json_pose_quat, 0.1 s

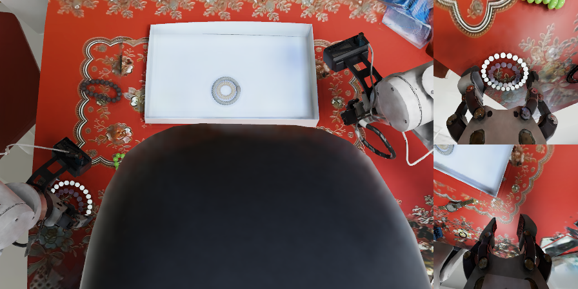R 447 -253 124, 28 13 -95, 42 -91 0, 46. L 303 289 7, 23 -20 -95, -64 -77 0, 92. Camera 93 2 1041, 30 0 -95, 0 -100 0
{"right": {"position": [0.447, -0.253, 0.124], "rotation": [0.033, -0.965, -0.211, -0.152], "gripper": 0.046}, "left": {"position": [0.303, 0.289, 0.007], "rotation": [0.055, 0.929, -0.336, 0.146], "gripper": 0.092}}

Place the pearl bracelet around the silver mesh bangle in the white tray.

{"right": {"gripper": 0.045}, "left": {"position": [0.302, 0.290, 0.015], "gripper": 0.088}}
